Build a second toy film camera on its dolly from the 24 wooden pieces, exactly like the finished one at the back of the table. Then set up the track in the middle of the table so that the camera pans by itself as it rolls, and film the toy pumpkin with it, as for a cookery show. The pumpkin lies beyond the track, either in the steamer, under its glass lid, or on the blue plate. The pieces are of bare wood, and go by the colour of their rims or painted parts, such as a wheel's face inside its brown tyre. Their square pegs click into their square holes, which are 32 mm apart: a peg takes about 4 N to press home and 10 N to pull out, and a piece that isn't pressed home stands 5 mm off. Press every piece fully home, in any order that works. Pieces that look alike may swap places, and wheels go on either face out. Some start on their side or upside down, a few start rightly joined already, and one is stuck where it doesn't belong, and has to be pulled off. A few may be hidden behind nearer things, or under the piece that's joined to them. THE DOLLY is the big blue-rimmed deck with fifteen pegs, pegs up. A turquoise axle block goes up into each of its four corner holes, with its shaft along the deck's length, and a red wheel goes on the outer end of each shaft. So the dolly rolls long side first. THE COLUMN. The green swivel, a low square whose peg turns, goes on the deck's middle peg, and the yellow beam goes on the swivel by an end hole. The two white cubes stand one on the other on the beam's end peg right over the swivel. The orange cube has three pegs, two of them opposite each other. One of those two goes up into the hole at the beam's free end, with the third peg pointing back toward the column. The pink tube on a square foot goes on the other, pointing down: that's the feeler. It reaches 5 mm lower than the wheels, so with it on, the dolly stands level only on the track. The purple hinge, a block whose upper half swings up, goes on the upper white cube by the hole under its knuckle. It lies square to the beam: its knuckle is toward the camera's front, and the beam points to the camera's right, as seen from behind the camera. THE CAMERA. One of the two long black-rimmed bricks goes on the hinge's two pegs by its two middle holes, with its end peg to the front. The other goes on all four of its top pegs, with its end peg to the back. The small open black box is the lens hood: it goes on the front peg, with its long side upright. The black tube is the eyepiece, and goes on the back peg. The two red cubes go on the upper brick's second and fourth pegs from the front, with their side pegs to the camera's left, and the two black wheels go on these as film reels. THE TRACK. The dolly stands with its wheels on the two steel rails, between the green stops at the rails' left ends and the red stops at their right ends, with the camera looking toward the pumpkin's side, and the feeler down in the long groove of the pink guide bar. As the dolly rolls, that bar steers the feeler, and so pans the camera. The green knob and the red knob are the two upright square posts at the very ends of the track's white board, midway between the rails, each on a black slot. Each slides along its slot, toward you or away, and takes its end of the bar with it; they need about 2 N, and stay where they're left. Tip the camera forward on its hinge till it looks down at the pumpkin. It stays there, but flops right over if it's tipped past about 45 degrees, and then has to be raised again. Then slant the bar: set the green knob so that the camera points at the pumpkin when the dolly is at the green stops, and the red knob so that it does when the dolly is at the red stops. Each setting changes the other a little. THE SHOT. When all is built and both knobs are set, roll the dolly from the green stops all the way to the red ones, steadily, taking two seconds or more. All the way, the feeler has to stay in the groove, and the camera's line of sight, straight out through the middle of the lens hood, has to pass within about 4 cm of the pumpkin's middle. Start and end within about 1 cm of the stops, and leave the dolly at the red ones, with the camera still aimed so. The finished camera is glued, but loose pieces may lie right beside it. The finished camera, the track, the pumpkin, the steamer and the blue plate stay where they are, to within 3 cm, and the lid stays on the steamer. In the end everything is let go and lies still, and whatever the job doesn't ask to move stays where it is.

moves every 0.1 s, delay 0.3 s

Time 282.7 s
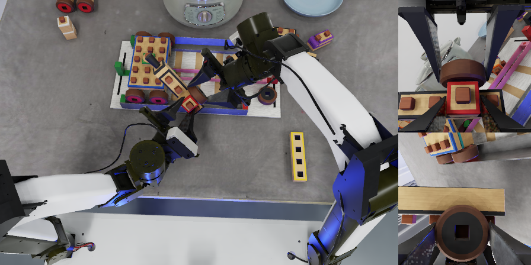C570 R493654333422563495560571463051 L490655328542513590560570462031

R490503484494496501490 L515480497504507493490
R489503482494495502490 L517477497504508492490
R488504480493495502490 L519475496505509491490
R487503479493495502490 L520475496505509491490
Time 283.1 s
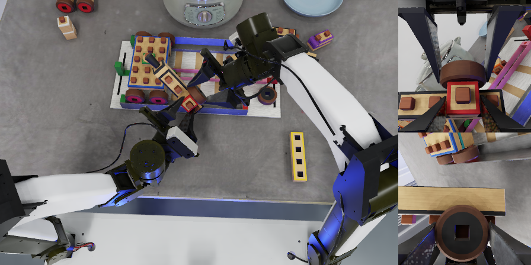C570 R493655333422563496560571463051 L490655328542513590560570462031

R500500500500500500490 L500500500500500500490
hold
R499501497 L502497500
R499501497 L502497500
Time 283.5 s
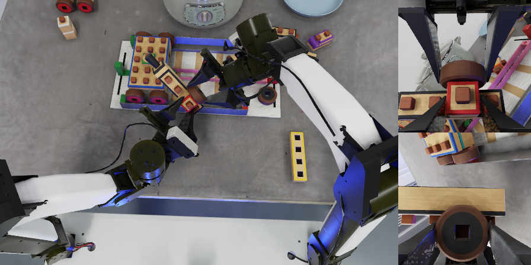C570 R493655333422563496560571463051 L490655328542513590560571462031

R499501497499499500514 L502497500
R499501497499499500513 L502497500
R499501497499500500511 L501497500
R500502499
hold
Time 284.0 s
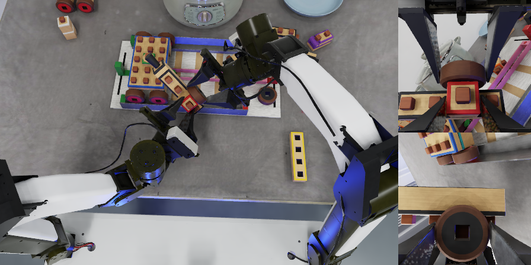C570 R493655333422563496560571463057 L490655328542513590560571462031

hold
hold
hold
hold
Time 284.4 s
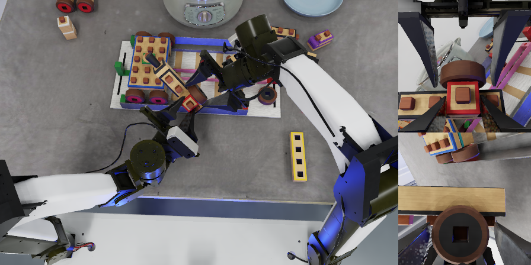C570 R492655333422563496560571463063 L491655328542512590560570462031

R501500500
R502499500
R505497501
R509494502
R513489502
R516487502
R517488503499502500500 L498500501500499500490
R517491504497505500500 L496500501499498499490
R515497507494509501500 L488500502497495497490
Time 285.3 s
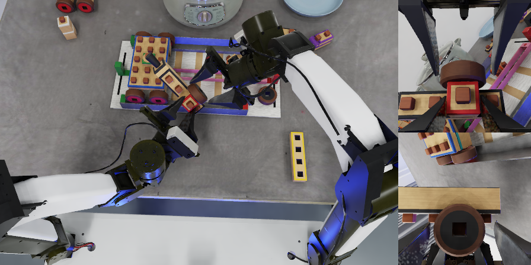C570 R496653334422563496559571462063 L491655328542512590560570462031

R513502510492513503500 L480500504495492496490
R511507513491516503500 L469501506493488494490
R509509516490518503500 L463501507491486493490
R507509517490518504500 L460501507491484491490
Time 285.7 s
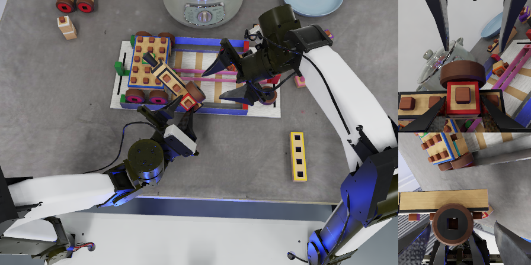C570 R502651336422562500555569454063 L489653329540512591564568463031

R508509518490519503500 L460503507490484491490
R505504512494512502500 L474505504493489495490
R506505513494513502486 L473506504493489495490
R508509514492516502486 L468503505492487492490
